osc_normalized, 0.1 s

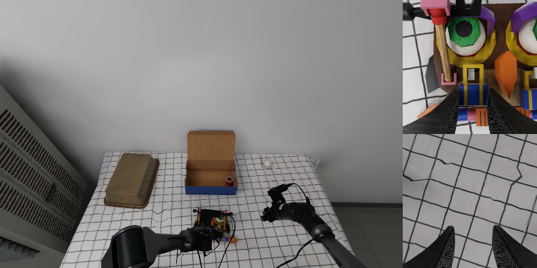R 249 -240 122, 35 15 -93, 39 -92 0, 34. L 191 34 49, 38 -3 -92, -9 -100 0, 25. Camera -67 48 936, 69 1 -73, 1 -100 0

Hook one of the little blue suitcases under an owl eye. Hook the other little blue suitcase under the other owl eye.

[0.000, 0.000, 0.000, 0.000, 0.000, 0.000, 0.32, 0.001, -0.001, -0.006, 0.000, 0.000, 0.000, 0.59]
